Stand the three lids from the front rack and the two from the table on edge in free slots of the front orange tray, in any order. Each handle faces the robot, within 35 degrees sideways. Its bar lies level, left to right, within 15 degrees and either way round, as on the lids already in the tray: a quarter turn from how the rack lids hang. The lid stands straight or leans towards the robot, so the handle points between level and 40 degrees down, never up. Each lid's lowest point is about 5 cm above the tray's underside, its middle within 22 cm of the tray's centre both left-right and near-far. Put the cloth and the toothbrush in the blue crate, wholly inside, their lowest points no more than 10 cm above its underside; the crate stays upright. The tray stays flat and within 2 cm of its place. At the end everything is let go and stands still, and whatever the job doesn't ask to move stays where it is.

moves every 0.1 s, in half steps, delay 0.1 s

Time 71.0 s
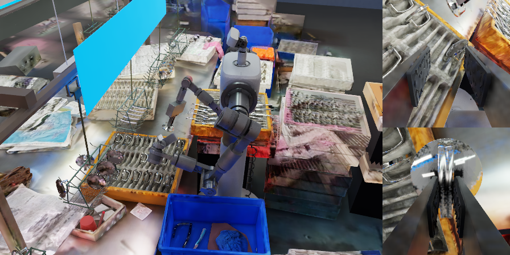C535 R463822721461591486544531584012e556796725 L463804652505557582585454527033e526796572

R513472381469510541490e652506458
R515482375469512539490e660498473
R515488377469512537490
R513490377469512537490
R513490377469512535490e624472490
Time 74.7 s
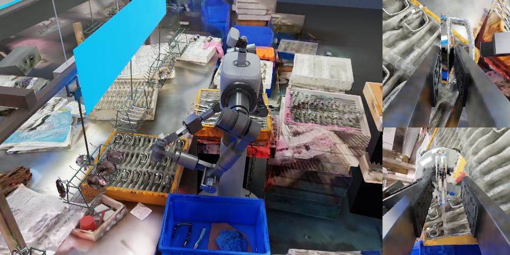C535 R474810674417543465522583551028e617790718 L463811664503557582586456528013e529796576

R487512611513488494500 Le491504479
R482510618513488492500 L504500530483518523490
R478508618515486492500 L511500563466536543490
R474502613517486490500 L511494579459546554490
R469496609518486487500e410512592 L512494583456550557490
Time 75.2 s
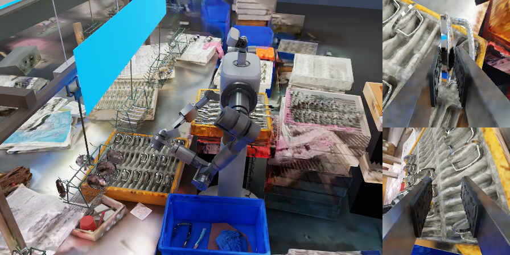C535 R471812703424553462522575562028e604798747 L465812670503568574594473520013e522794577

R462482590522488487516e388508566 L510500581457546555490
R459474570524490486516 L507508578459544554490e430442562
R456466557524490486517 L503534548475528534490e457468526
R455464551524490484512 L493550521490512514490
R472476528513494492500 L497538505
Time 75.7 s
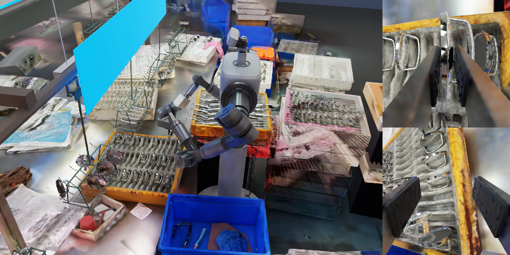C535 R461807726438571467523556580054e573799766 L467817690491588546597519483013e504782591

R489490508 L498510502
hold
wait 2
L504516499502498500490
L508534499
L504536499
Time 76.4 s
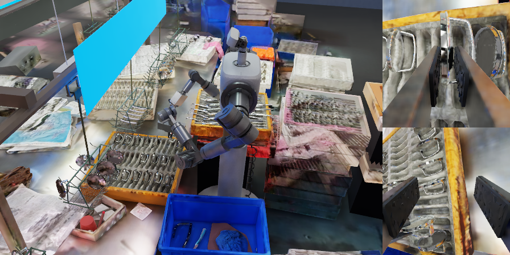C535 R458805729440574469523553582056e563798768 L467822690490588546596520482013e505783590

L494528501
L490526501e484498484
L488524500e477496483
L484516500501500506514
L484508502501498510505
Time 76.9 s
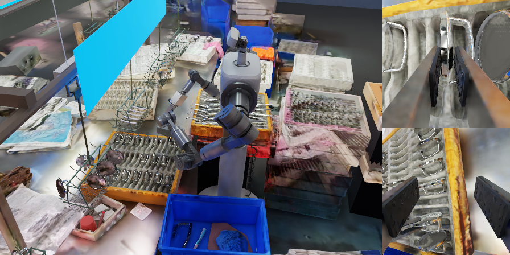C535 R458805729440574469523553582056e563798768 L465829690490588546596520482014e505784587

L490502501
Le492498497
hold
hold
hold
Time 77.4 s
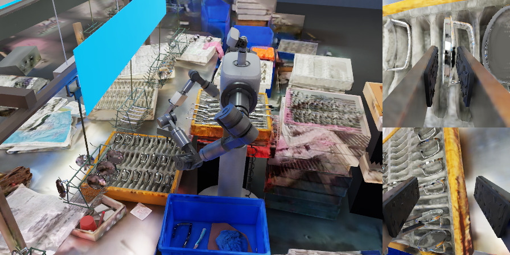C535 R458805729440574469523553582056e563798768 L464830690487588546596523483017e504785585

hold
L506470483500500500505
L511438466500500500505
L507428447500500500521
L501428433500500500520
L497438436498500500520
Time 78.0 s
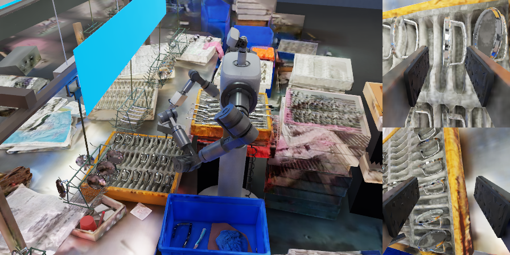C535 R458805729440574469523553582056e563798768 L466820684487588546596523483036e502785582

L498450446500500500515
L498474470
L499494490e488496490
Le490496497
hold
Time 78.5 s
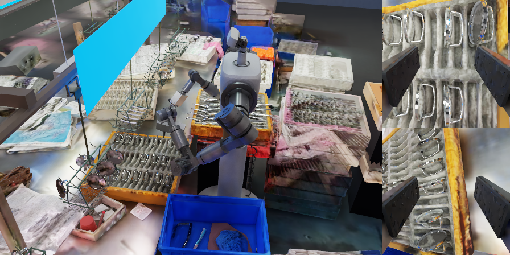C535 R458805729440574469523553582056e563798768 L466810673487588546596523483056e498784576

hold
hold
hold
hold
hold
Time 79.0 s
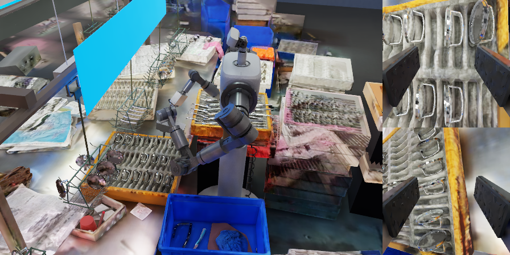C535 R458805729440574469523553582056e563798768 L466810673487588546596523483056e497784576

hold
hold
hold
hold
hold
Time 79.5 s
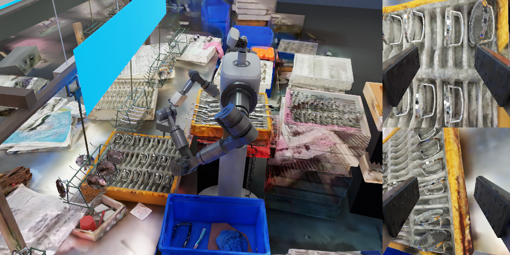C535 R458805729440574469523553582056e563798768 L466810673487588546596523483056e497784576

hold
hold
hold
hold
hold
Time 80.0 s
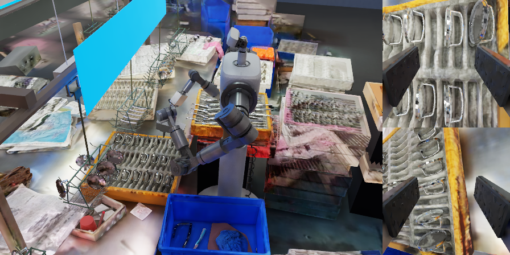C535 R458805729440574469523553582056e563798768 L466810673487588546596523483056e497784576

done
